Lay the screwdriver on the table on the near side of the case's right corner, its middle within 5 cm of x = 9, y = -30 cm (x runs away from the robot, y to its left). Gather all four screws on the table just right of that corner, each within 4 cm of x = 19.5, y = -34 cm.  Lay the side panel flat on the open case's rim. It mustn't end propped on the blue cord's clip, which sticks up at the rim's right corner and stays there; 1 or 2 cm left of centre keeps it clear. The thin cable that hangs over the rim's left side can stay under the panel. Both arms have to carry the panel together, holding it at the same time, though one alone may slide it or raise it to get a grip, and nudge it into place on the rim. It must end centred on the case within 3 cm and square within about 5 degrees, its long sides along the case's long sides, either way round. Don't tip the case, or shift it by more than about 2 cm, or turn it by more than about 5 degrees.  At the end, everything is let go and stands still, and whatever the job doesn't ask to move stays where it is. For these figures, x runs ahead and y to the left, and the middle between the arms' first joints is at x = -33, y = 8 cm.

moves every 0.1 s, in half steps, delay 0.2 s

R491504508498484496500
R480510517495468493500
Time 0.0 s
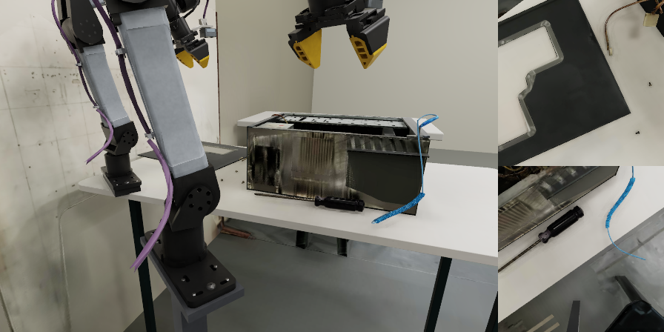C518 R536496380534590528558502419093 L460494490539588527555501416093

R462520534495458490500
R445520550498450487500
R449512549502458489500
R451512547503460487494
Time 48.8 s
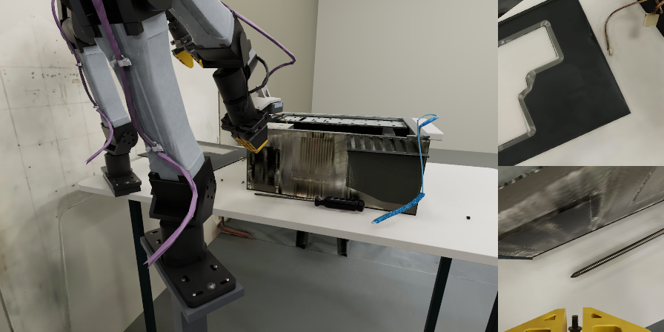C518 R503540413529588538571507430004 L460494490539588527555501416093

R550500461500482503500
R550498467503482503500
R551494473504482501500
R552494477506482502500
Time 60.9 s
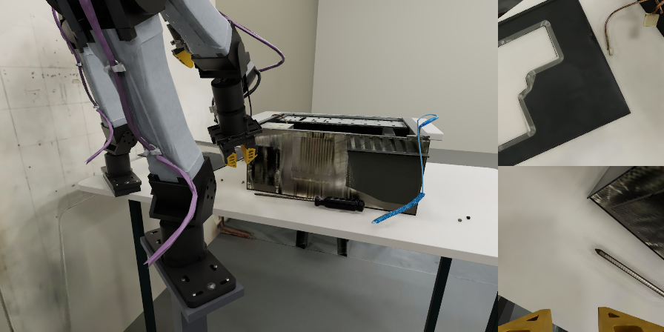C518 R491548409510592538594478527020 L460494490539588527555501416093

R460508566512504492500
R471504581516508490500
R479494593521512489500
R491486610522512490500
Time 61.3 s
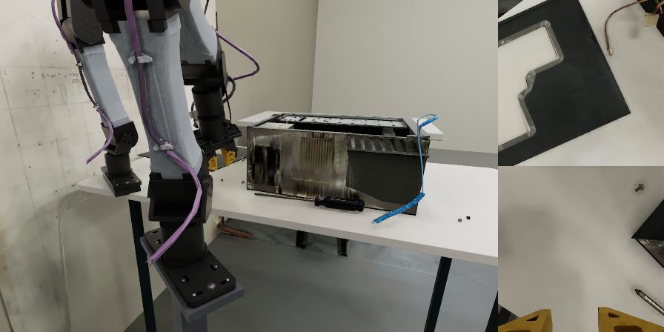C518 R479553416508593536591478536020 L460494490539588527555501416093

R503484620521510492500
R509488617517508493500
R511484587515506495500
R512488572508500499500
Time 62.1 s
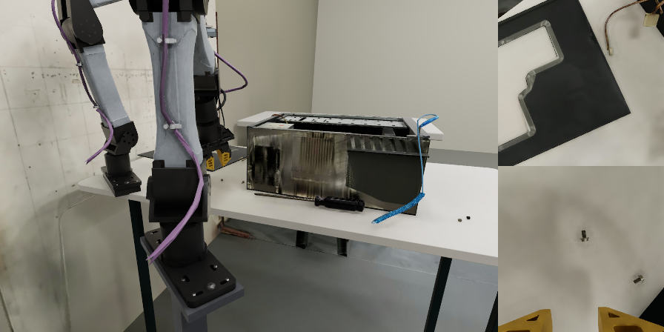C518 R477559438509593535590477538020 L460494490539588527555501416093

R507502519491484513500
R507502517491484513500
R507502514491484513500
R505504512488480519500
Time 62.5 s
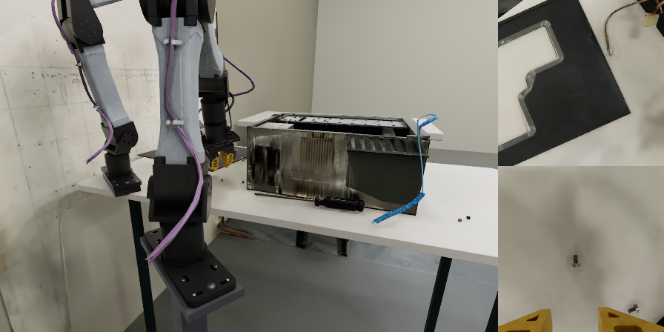C518 R479561442501596529588485544020 L460494490539588527555501416093

R506504511486476525500
R505502507487478523500
R500496500493484517500
R494492495495488512500
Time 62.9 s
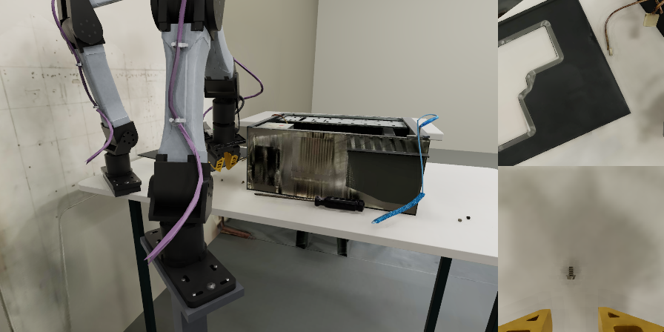C518 R481563445490597523585496552020 L460494490539588527555501416093

R493490496499492507500
R499490501
R501492501
R503492503
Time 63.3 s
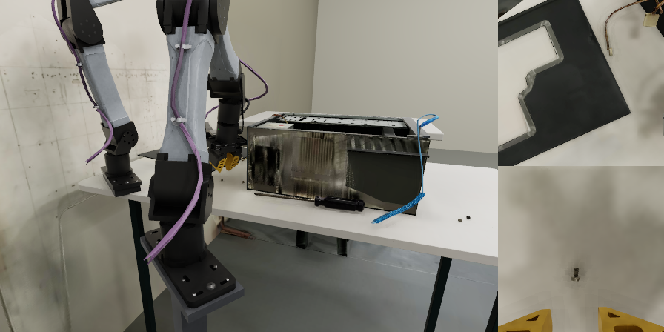C518 R480563444486597520583501556020 L460494490539588527555501416093

R503492503
R503492503
R503492503
R503492503
R503492503
R504492504
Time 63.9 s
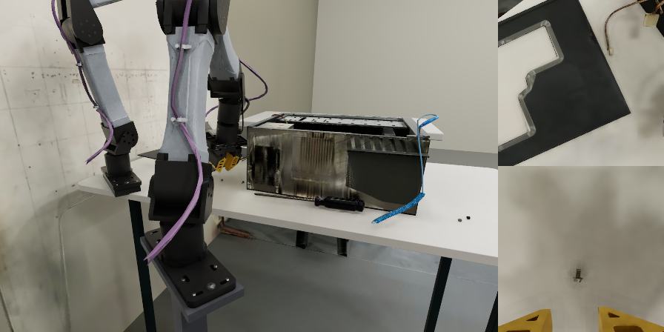C518 R479563444485597520582501557020 L460494490539588527555501416093

R503494503
R501496501
hold
hold
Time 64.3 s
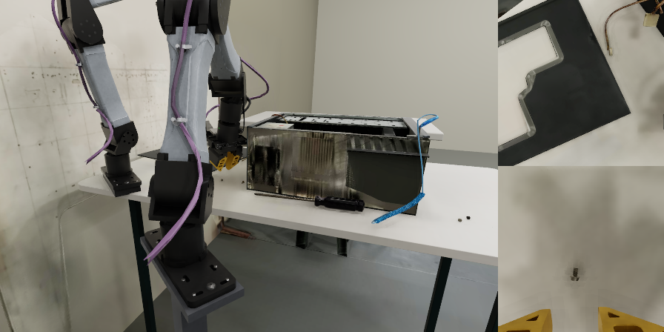C518 R480562444484597520582502557020 L460494490539588527555501416093

R496512504497500500500
R493528507492498501500
R492538509490498502500
R489544506489498501500
R489538501490498502500
R490528505494498500500
R492520506494498500500
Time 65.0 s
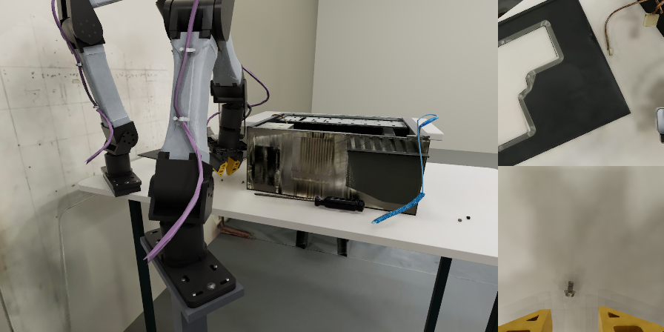C518 R480568445483597515582505556020 L460494490539588527555501416093

R490516505
R492522503494498500500
R490528499492498501500
R489526498494498500500
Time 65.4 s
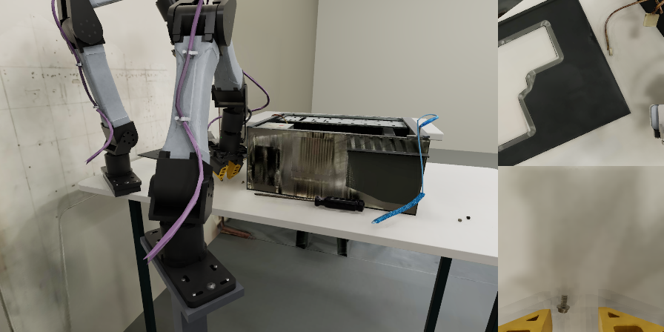C518 R480570446483598513582506556020 L460494490539588527555501416093

R490518496
R490518494494498500495
R490518494494498500495
R490518494494498500494
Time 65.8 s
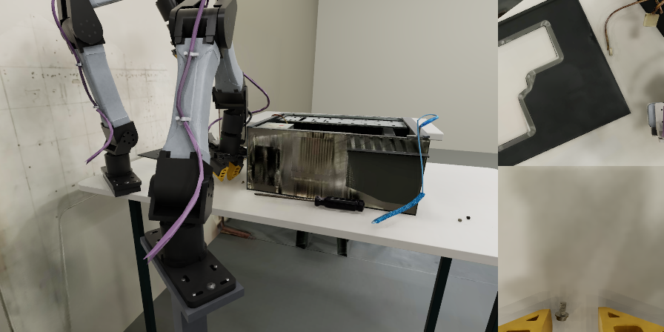C518 R480571447483598513582507556019 L460494490539588527555501416093

R488518492494498500494
R488518492494498500495
R490518491494498500495
R488516489494498500495
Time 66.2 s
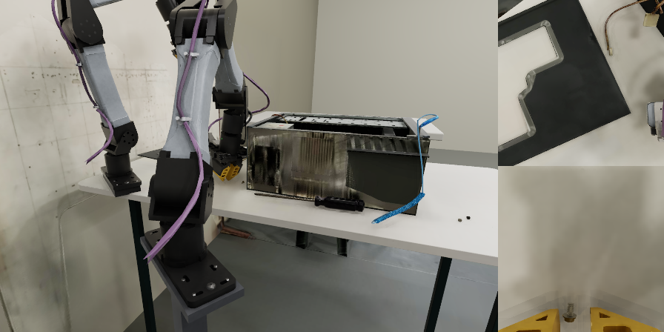C518 R480571447483598513582507556010 L460494490539588527555501416093

R488516489494498500495
R488516489
R488516489
R488516489
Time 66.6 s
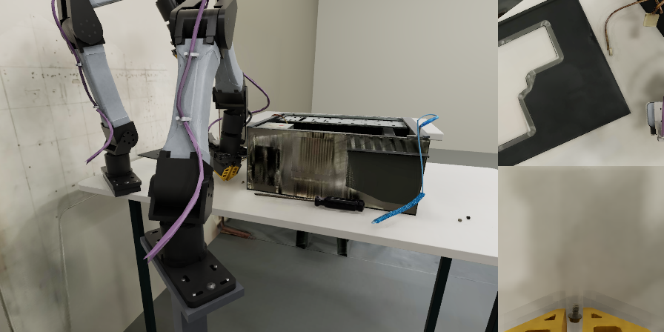C518 R480571447483598513582507556004 L460494490539588527555501416093

R489500488497498500507
R492482488500498500500
R498456485
R500430482
R502432483
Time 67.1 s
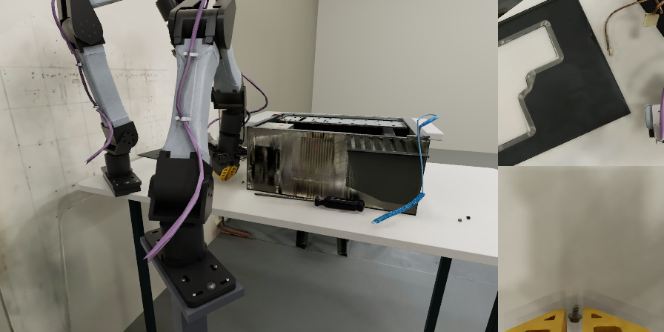C518 R479571447483598512582507557005 L460494490539588527555501416093

R504434496
R505444507510500498500
R505454507510500498500
R505456510510500498500
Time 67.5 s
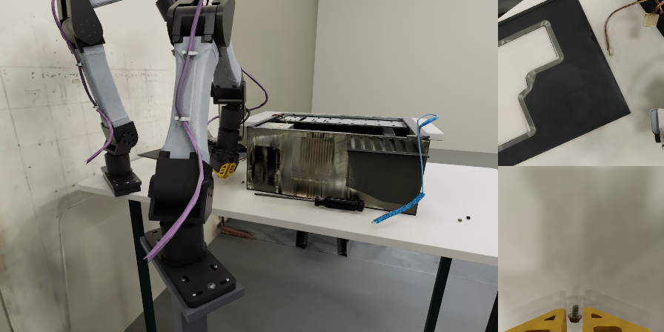C518 R479568444482598508582510557005 L460494490539588527555501416093

R506456511513500498500
R505456512513500498500
R505456512513500498500
R505456512513500498500
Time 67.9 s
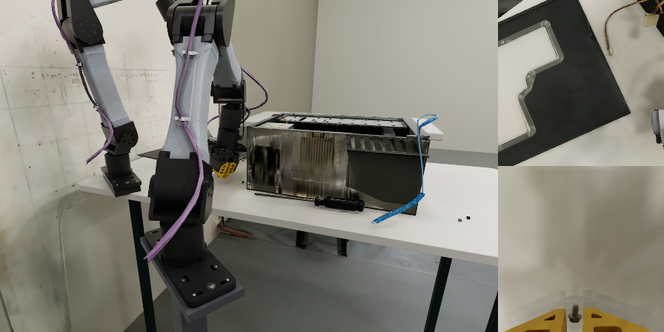C518 R478568444482598507582511557005 L460494490539588527555501416093

R505456512513500498500
R505456512513500498500
R505456512513500498500
R506460511510500498500
R506474508507500498500
R504490504
hold
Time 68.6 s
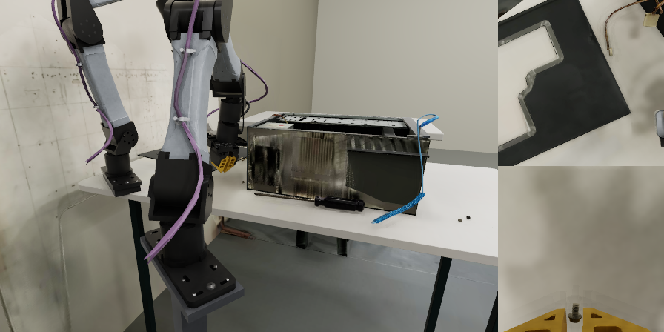C518 R479563445483598512581508557005 L460494490539588527555501416093

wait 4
R500498497506508487500
R497494497515516474500
R496486489523524465500
R495478490530530460500
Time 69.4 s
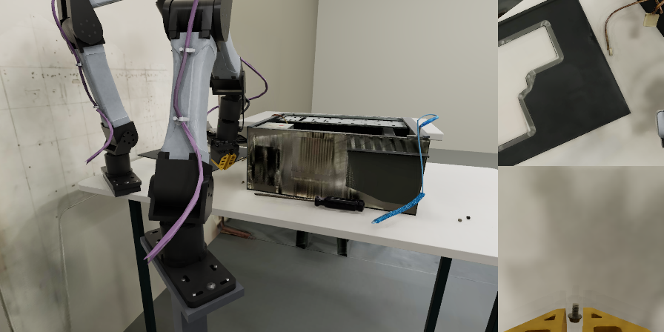C518 R478562444486598513582504557005 L460494490539588527555501416093

R500466482539536462500
R504460471545540465500
R511460454538536475500
R515462449533530484500
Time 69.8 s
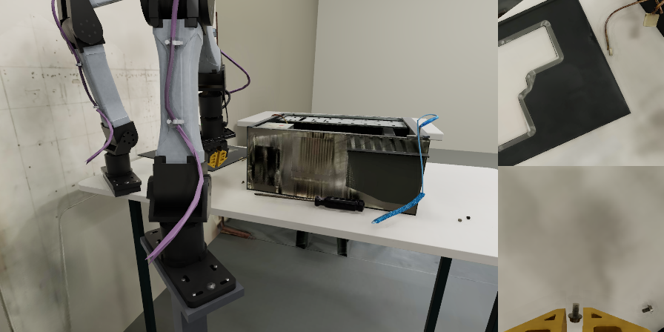C518 R474558439501597524585486551005 L460494490539588527555501416093

R519468448528526490500
R527482439518522495500
R535490433511518499500
R542496431506516502500
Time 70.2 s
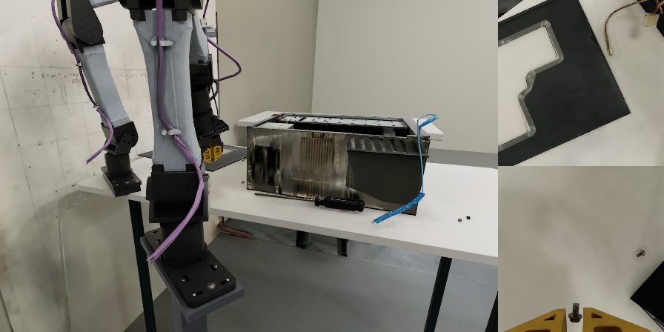C518 R474550426511592538588473539005 L460494490539588527555501416093

R558502431500518503500
R565508432496518504500
R565512435493516505500
R567514439493516505500
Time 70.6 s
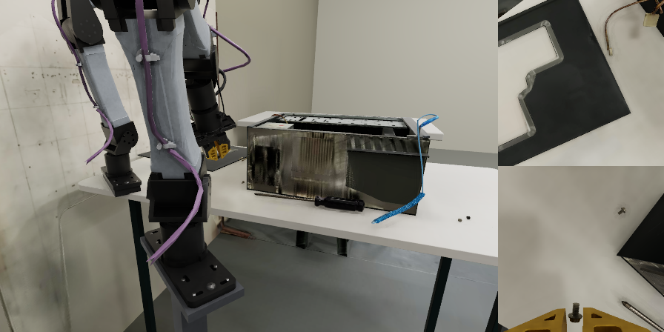C518 R482546417514590542592472529005 L460494490539588527555501416093

R567512442493514505500
R569512446495514503500
R568512448495514503500
R568512450495514503500
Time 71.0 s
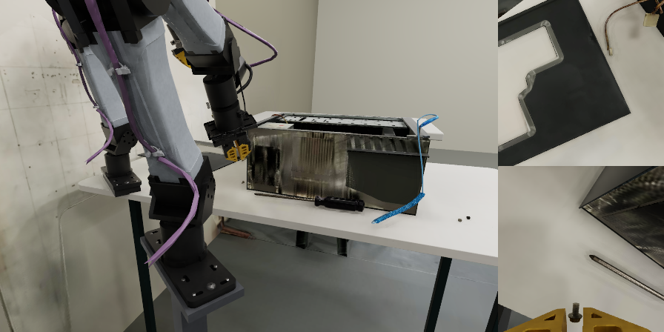C518 R493545409517590540595474519005 L460494490539588527555501416093

R566510452496514504500
R567506455499516504500
R568502459500516503500
R570496463503514503500
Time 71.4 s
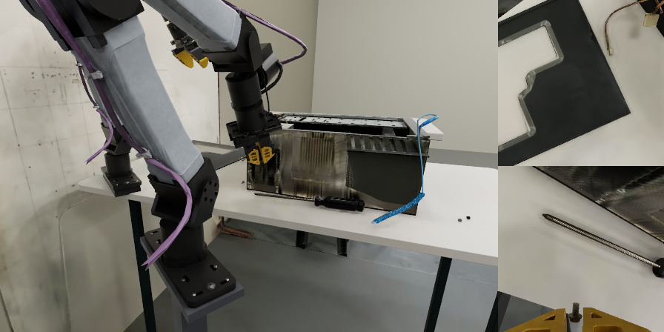C518 R505545401520591536597476507005 L460494490539588527555501416093

R574494467504514501500
R579494471506514502500
R579496471507512504500
R580498472509512505500
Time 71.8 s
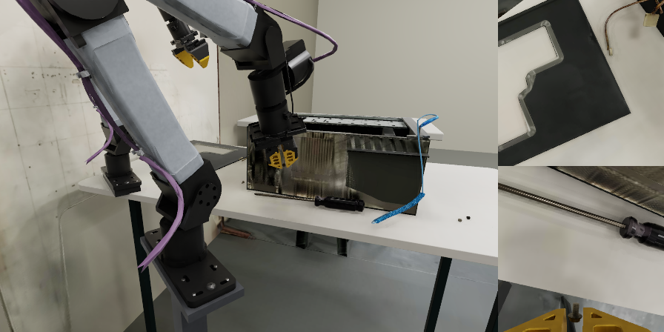C518 R517544393523591533597478495005 L460494490539588527555501416093

R583498472510512504500
R583498475510512504500
R586500475513512503500
R589500475514512502500
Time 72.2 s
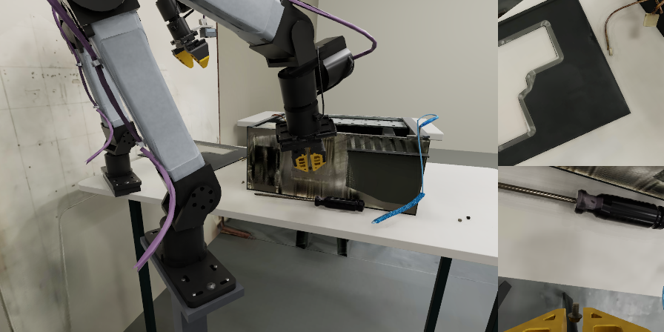C518 R529543386523592533597481484005 L460494490539588527555501416093

R589502475514512502500
R591504476516510500500
R593504476516510500500
R595506474517512499500
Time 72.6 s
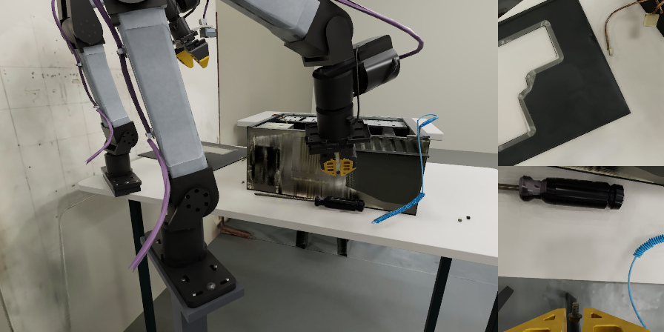C518 R542543379522591535595487473005 L460494490539588527555501416093

R598508474517512499500
R599510475517512499500
R599512475518512500500
R599514478518510500500
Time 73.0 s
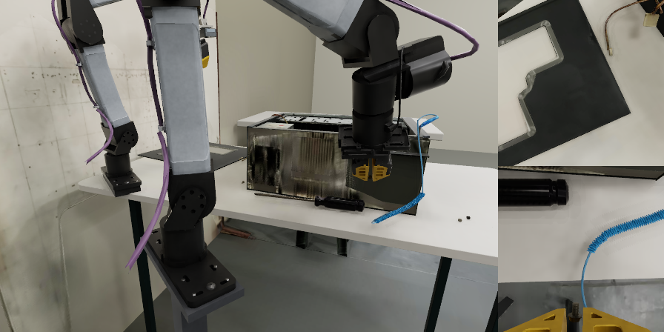C518 R555544373523589538593491464005 L460494490539588527555501416093

R599518478518510500500
R597522481516508500500
R596528488514506502500
R594532493516506503500
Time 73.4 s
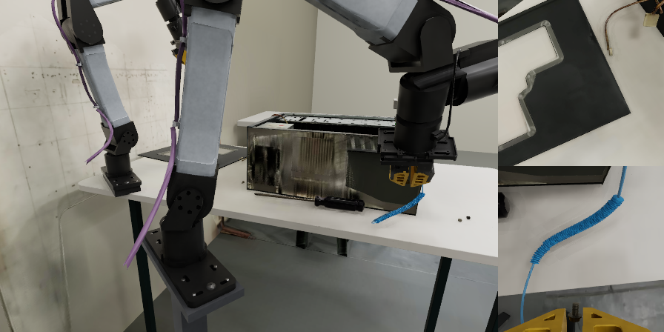C518 R568545369525587542591494458005 L460494490539588527555501416093

R591536497514504505500
R585542506513502506500
R583548515512500508500
R578552521512498511500
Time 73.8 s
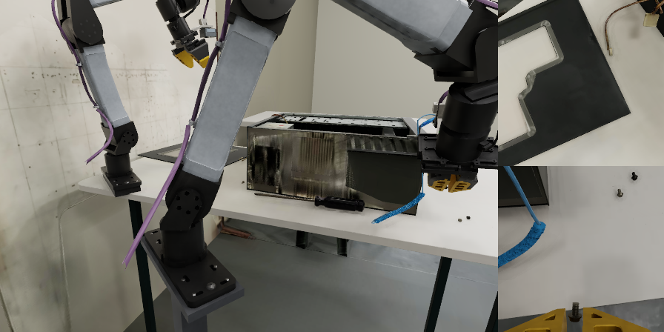C518 R584547368527585546590495456005 L460494490539588527555501416093

R570560532512496511500
R562566541511494512500
R555570546509492511500
R546576557508490512500
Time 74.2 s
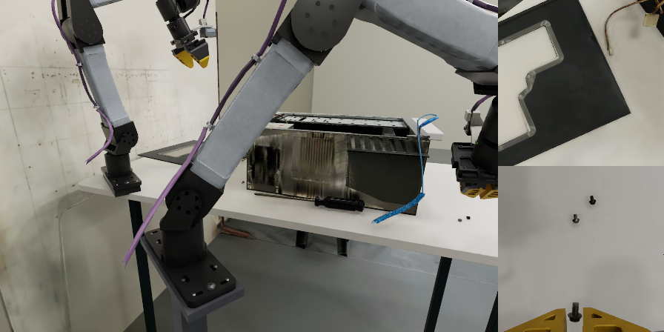C518 R598551369527583548590495457005 L460494490539588527555501416093

R535576555508488515500
R523574547508490515500
R512570537507492514500
R502566531505494515500
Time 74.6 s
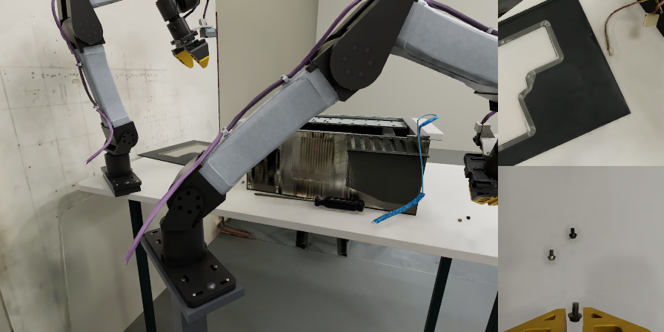C518 R608557376524582551592497462005 L460494490539588527555501416093

R502562528505494512500
R502558525505494512500
R496560523505494512500
R494556519505496512500
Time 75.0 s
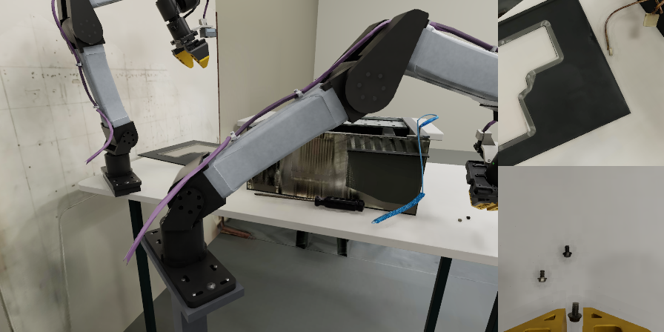C518 R611561379521582553593499464005 L460494490539588527555501416093

R491556519505496512500
R494556519506496511500
R496558520506494511500
R494556519505494510500
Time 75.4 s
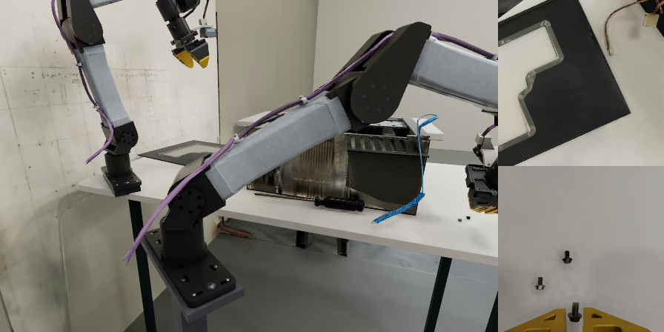C518 R611563380519583553594501465005 L460494490539588527555501416093

R493552517504496511500
R488548516504496511500
R490544515505498510500
R489546512505498510500
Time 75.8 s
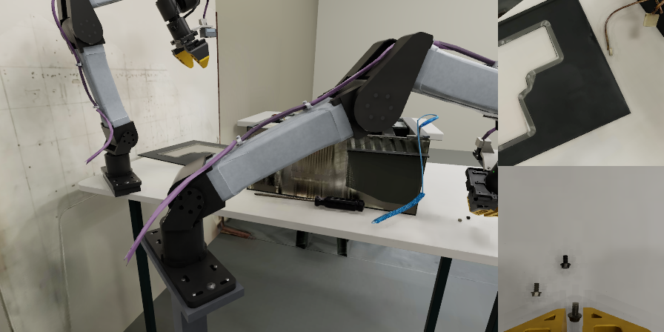C518 R612564381518582554594502466005 L460494490539588527555501416093

R489546512505498510500
R489546512505498510500
R489546512503498508500
R489546512503498508500
R489548512503498508500
R488548511504498511500
R488548511504498511500
R488548511504498511500
R489546512503498508500
R491546510503498508500
R491546510503498508500
R489548512505498510500
R489548512505498510500
R488548511504498511500
R488548511502498510500
R491546510503498508500
R491546510503498508500
R491548510503498508500
R489548512503498508500
R489548512502498510500
R488548511504498511500
R489552509502498510500
R491558508503498508500
R491558508503498508500
R488562505502498510500
R488566505502498510500
R488566505502498510500
R489564506503498508500
R490560505503498508500
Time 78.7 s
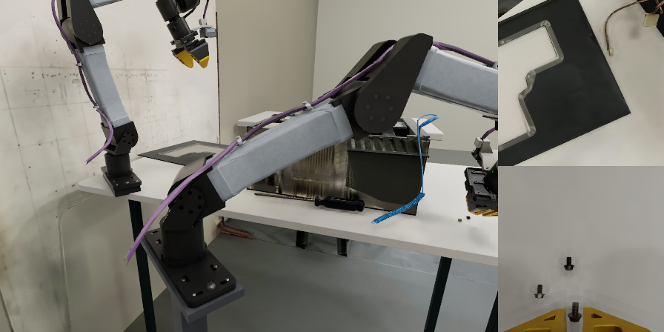C518 R611565381517582554594503466005 L460494490539588527555501416093

R492558506503500508500
R495554506505500507500
R495554506505500507500
R492554506503500508500
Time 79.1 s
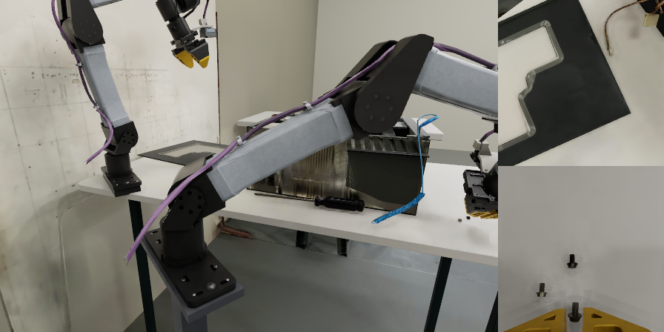C518 R611566381516583554594503467005 L460494490539588527555501416093

R492554506503500508500
R493552505503500508500
R493552505503500508500
R492552506503500508500
R492552506503500508500
R492552506503500508500
R493552505503500508500
R493552505503500508500
R493550505503500508500
R495546506503500505500
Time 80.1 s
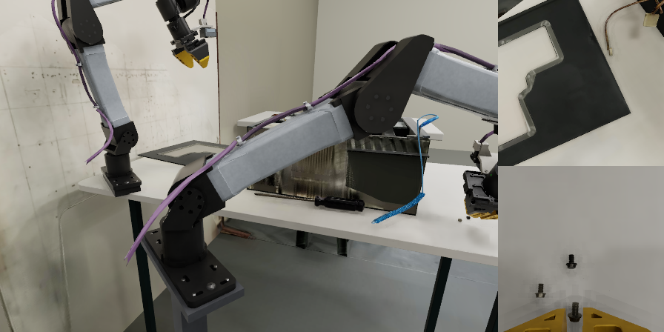C518 R611567381516583554594504467005 L460494490539588527555501416093

R495542506503500505500
R495540506503500505500
R496534504503500505500
R496534504503500505500
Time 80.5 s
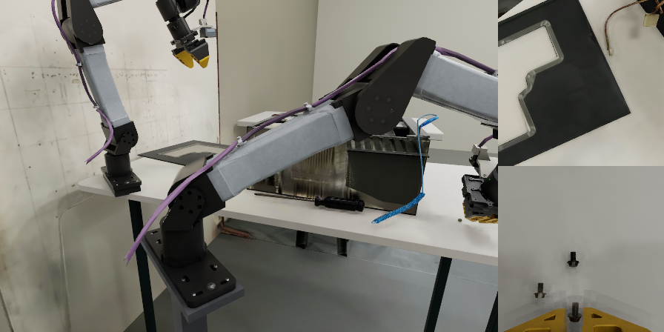C518 R610568381515583554594504467005 L460494490539588527555501416093

R496534504503500505500
R496534504503500505500
R496534504503500505500
R496530504
R497522503
R499510501
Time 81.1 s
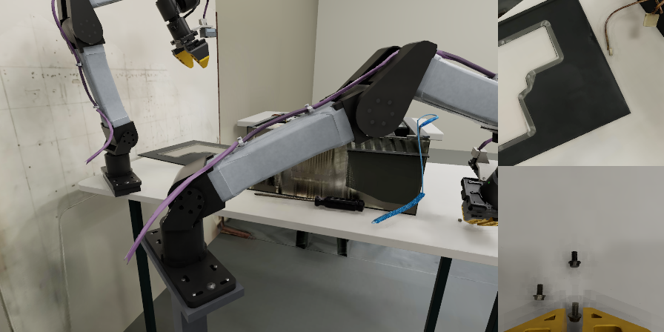C518 R610570381514582555594506467005 L460494490539588527555501416093

R497510503
R499510501
R497510503501500501514
R497510500501500501511
